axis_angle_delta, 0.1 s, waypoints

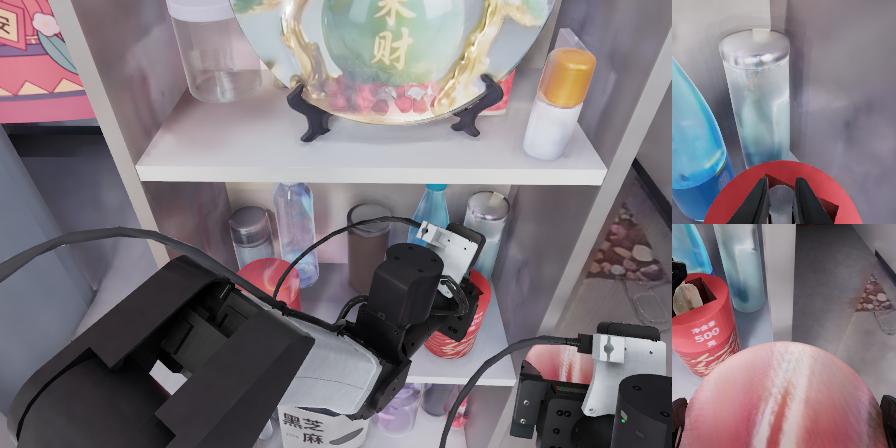R 322 -217 171, 90 -10 -43, -11 -99 1, 93. L 480 -124 154, 79 -55 -28, -57 -82 0, 13. Camera 53 2 625, 74 6 -67, 6 -100 -3

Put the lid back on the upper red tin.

right position: 0.0 0.0 0.0; rotation: -0.96 0.24 -0.16 0.4; gripper: 8.3
left position: 0.0 -0.2 -1.2; rotation: -0.76 -0.62 -0.21 0.2; gripper: 0.0
